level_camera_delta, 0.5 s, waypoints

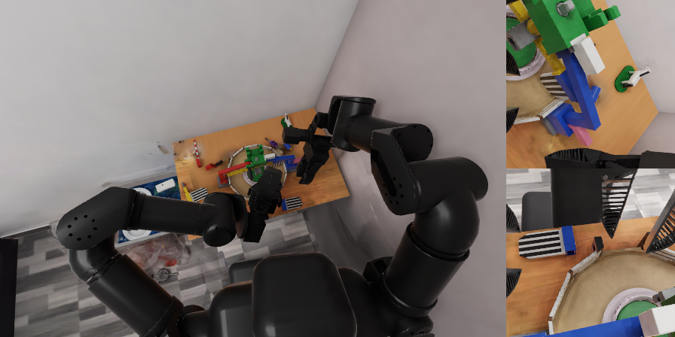R 161 795 227, -23 85 -48, -9 47 88, 31. L 51 771 209, 24 72 65, 93 3 -37, 27. Camera 908, -1 95 31, 100 1 0

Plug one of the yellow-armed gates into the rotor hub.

R500500500500500500501 L425504435495565518501
